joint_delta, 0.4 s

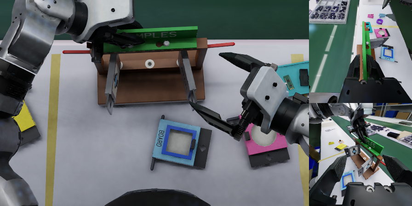R joints -21 -41 -18 -42 51 63 36, 266 -72 192, 51 82 -26, 85 -53 0, 82. L joints -84 47 -55 30 -38 26 -74, 352 34 157, 3 -76 -65, -100 -5 2, 14. Camera 87 5 847, 22 1 -98, 0 -100 -1

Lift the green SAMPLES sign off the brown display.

L496490504499498507508486
